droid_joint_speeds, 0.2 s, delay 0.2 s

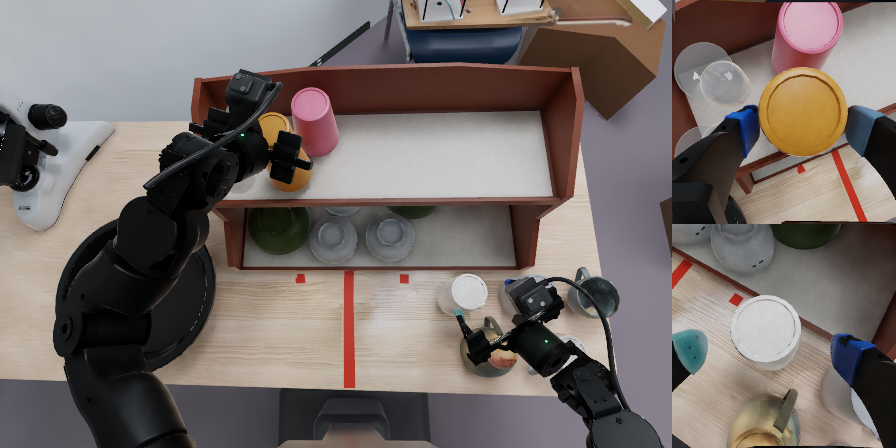R joints -45 58 9 108 37 17 -1, 216 -213 157, 63 35 -70, 49 -87 0, 91. L joints -75 -36 51 85 -65 11 72, 426 113 342, 54 -22 -81, -37 -93 1, 57. Camera 150 -3 850, 28 5 -96, 0 -100 -6

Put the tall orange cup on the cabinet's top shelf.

[0.04, -0.01, -0.05, -0.02, -0.01, 0.00, -0.01, 0.00, 0.07, 0.00, 0.03, 0.01, 0.03, 0.01, -0.08, 0.83]
